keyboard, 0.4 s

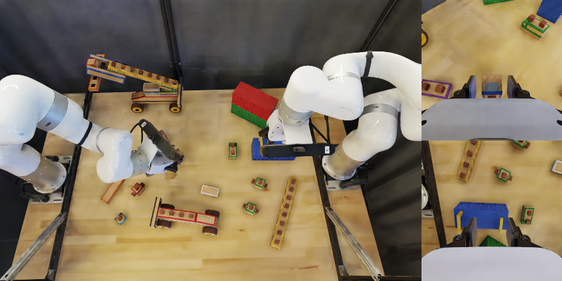R 194 751 360, 0 100 1, -100 0 -4, 42. L -146 919 396, 54 71 47, 66 0 -75, 48. Camera 988, -2 90 44, 100 2 0

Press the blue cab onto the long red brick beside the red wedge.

L> a1 f33
